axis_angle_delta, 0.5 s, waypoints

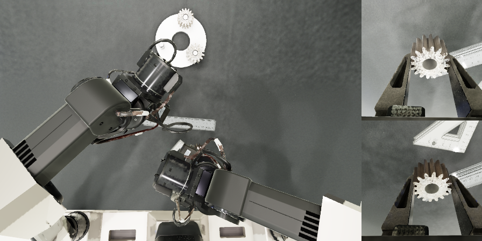R 214 -49 74, 0 1 -100, 52 85 1, 43. L 355 81 71, 6 -3 -100, -49 -87 0, 43. Camera 380 -3 563, -16 1 -99, 1 -100 -1

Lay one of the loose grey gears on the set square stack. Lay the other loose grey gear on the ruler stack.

right position: -1.6 4.9 -1.3; rotation: -0.54 0.28 0.79 1.9; gripper: 2.8
left position: 0.0 0.0 0.0; rotation: 0.12 0.73 0.68 0.1; gripper: 2.8
